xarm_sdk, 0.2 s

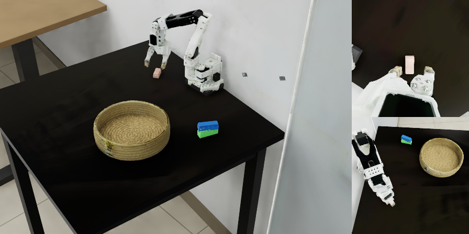R 55 -151 37, 0 -1 -100, 58 -81 1, 40. Camera 909 871 854, -53 -58 -61, -74 68 0
arm.set_servo_cartesian([55.0, -150.6, 37.0, 179.5, 0.3, 35.6])
arm.set_gripper_position(307)

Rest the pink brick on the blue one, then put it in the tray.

arm.set_servo_cartesian([53.8, -149.9, 35.8, 179.9, 0.2, 35.4])
arm.set_gripper_position(316)
